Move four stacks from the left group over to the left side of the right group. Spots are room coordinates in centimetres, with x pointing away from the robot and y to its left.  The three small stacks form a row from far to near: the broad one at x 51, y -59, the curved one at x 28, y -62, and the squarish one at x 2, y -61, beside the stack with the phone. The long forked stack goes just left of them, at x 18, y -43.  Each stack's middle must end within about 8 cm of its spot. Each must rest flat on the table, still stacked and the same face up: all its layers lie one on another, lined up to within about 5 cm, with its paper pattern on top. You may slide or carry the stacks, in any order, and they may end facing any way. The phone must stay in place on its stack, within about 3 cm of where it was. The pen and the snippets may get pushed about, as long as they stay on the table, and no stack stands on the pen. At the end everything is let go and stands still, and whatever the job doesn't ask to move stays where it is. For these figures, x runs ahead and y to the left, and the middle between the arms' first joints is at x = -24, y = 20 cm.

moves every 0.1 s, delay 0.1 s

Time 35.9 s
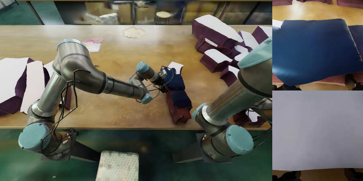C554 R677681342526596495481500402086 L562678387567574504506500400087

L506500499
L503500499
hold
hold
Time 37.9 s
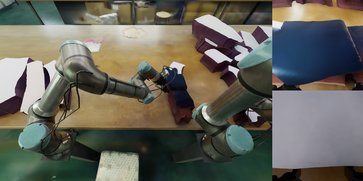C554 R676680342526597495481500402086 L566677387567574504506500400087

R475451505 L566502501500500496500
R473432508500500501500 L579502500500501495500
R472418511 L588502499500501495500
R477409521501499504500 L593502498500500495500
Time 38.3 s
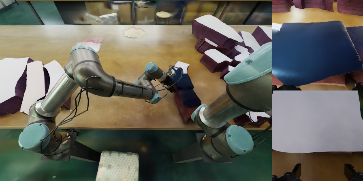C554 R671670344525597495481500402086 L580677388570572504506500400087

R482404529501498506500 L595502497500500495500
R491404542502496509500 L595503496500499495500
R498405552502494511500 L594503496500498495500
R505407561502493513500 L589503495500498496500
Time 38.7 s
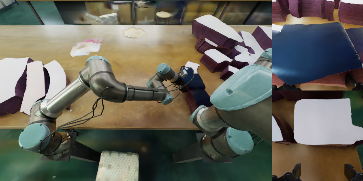C554 R667648350521598496483500401086 L602677387573569504506500400087

R510410567502493515500 L584503494500497497500
R513411571502492516500 L572503494500497498500
R515412573501492516500 L561503494
R516414573501492516500 L545503495
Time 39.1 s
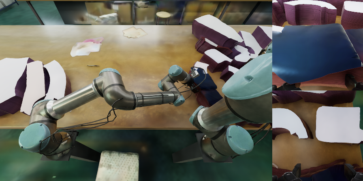C554 R669626366509600499489500401086 L623677387575566506508500400087

R516415573501492516500 L532503496
R514424566501493515500 L520503496
R512432559501494513500 L511503497
R509448546500495510500 L506503497
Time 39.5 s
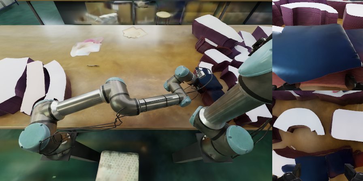C554 R673606383496600500495500400086 L632677386575566507509500400087

R507460535500496508500 L503503497
R505474522500497505500 L502503497
R503485513500498503500 L501503497
R502492507 L501503497
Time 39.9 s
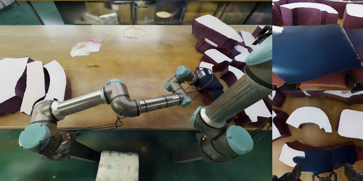C554 R675596392489599500499500400086 L633677386575566507509500400087

R501496504 L501503498
R500498502 L501502498
L500502499
L500502499
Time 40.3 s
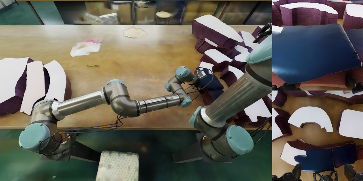C554 R675594393488599500499500400086 L633678386575566507509500400087

L500502499
L500502499
L499502499
L499502499
L499502500
hold
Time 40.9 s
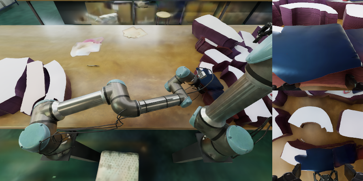C554 R675594393488599500499500400086 L633678385575566507509500400088

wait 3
L497501500
L495501499
L490493499
L485484499
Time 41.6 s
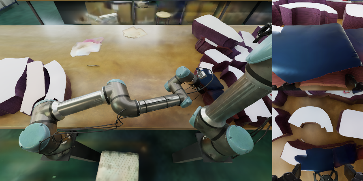C554 R675594393488599500499500400086 L633678385575566507509500400087

L477465499
L471445499
L462427500
L456414500
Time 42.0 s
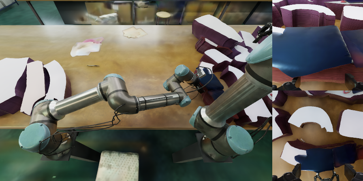C554 R675594393488599500499500400086 L628672384574566507509500400087

L447408500
L441407501
L439417501
L439428502
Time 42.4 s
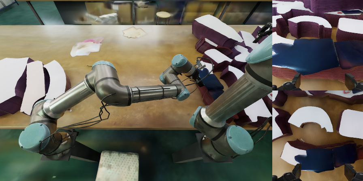C554 R675594393488599500499500400086 L617652384574566507509500400087

L449444502
L459458502
L472472502
L482482502
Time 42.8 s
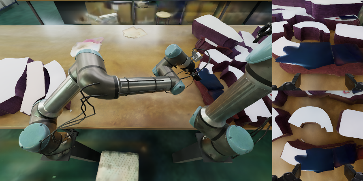C554 R675594393488599500499500400086 L605638384575566507509499400087

L489489503
L493493503
L496495503
L498497502
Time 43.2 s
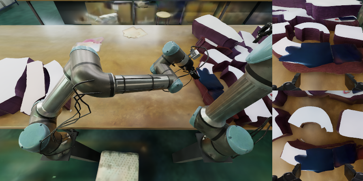C554 R675594393488599500499500400086 L602635384575566507509500400087

hold
hold
L502502500
L502502500
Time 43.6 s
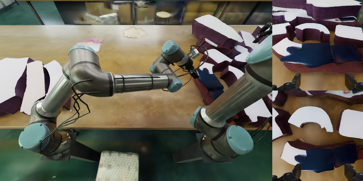C554 R675594393488599500499500400086 L601634384575566507509500400087

L502502500
L502503499
L501503499
L501502499
hold
